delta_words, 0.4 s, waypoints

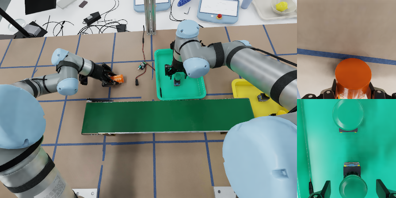R 111 722 446, 0 100 0, 100 0 1, 71. L -227 766 471, 56 82 11, -20 0 98, 46. Camera 792, -5 91 41, 100 6 0

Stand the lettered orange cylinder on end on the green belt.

R left 1 up 61 tipaway 0 L right 4 up 60 near 16 tipaway 2 cw 3 tipleft 3 close 40
